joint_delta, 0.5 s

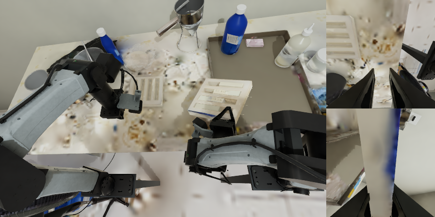R joints 80 109 54 -84 75 30, 203 -148 185, 90 -41 -17, 29 25 92, 24. L joints -16 88 69 -72 0 74, 245 231 177, -2 1 -100, -100 4 2, 32. Camera -2 4 695, 43 12 -90, -4 -99 -15

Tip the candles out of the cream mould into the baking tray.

R375416489480546309476 L501493505494497500500
